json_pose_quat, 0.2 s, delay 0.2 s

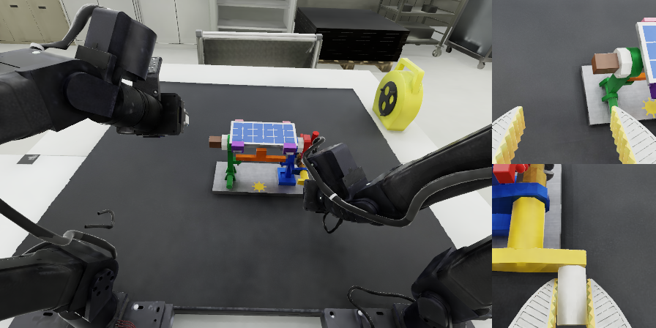R 283 -141 67, 76 0 -65, 0 -100 -1, 14. L 274 182 251, 76 -14 -63, -10 -99 10, 49. Camera -155 38 522, 76 -1 -65, 2 -100 4
{"right": {"position": [0.283, -0.141, 0.067], "rotation": [0.003, -0.909, 0.002, -0.416], "gripper": 0.014}, "left": {"position": [0.274, 0.182, 0.251], "rotation": [0.066, 0.903, -0.023, 0.424], "gripper": 0.049}}

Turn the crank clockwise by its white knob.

{"right": {"position": [0.285, -0.140, 0.083], "rotation": [-0.002, -0.905, 0.001, -0.425], "gripper": 0.010}, "left": {"position": [0.274, 0.183, 0.251], "rotation": [0.065, 0.903, -0.023, 0.424], "gripper": 0.050}}
